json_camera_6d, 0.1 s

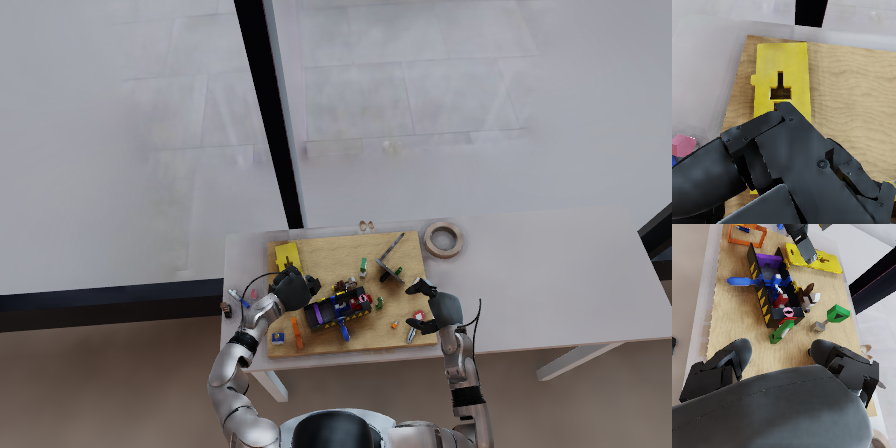R 175 192 1062, -74 6 67, -2 -100 7, 55, tips -14 43 129, -15 107 126, -47 34 57. L -111 154 1183, -14 -8 99, 97 -20 12, 66, tips 31 39 121, 33 115 127, 51 33 44. Camera 1173, -2 -49 -87
{"right": {"position": [0.175, 0.192, 1.062], "rotation": [-0.669, -0.039, -0.742, -0.016, -0.998, 0.067], "gripper": 0.055, "thumb": [-0.014, 0.043, 0.129], "index": [-0.015, 0.107, 0.126], "middle": [-0.047, 0.034, 0.057]}, "left": {"position": [-0.111, 0.154, 1.183], "rotation": [-0.189, -0.977, -0.104, 0.972, -0.201, 0.120], "gripper": 0.066, "thumb": [0.031, 0.039, 0.121], "index": [0.033, 0.115, 0.127], "middle": [0.051, 0.033, 0.044]}}

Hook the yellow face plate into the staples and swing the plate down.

{"right": {"position": [0.175, 0.192, 1.062], "rotation": [-0.669, -0.040, -0.742, -0.015, -0.998, 0.067], "gripper": 0.060, "thumb": [-0.014, 0.043, 0.129], "index": [-0.015, 0.107, 0.126], "middle": [-0.047, 0.034, 0.057]}, "left": {"position": [-0.111, 0.155, 1.184], "rotation": [-0.195, -0.976, -0.096, 0.972, -0.206, 0.117], "gripper": 0.072, "thumb": [0.031, 0.039, 0.121], "index": [0.033, 0.114, 0.127], "middle": [0.051, 0.033, 0.044]}}
